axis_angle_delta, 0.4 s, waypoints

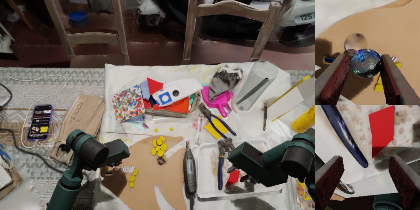R 391 -161 80, -6 30 -95, -53 -82 -22, 43. L 437 270 60, 5 -17 -98, 29 -94 17, 28. Camera 231 101 848, 50 2 -87, 0 -100 -2

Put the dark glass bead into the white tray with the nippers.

right position: 0.3 3.3 3.6; rotation: 0.89 0.20 -0.41 21.2; gripper: 4.3
left position: -0.5 -4.9 5.4; rotation: -0.86 -0.27 -0.44 24.0; gripper: 0.0
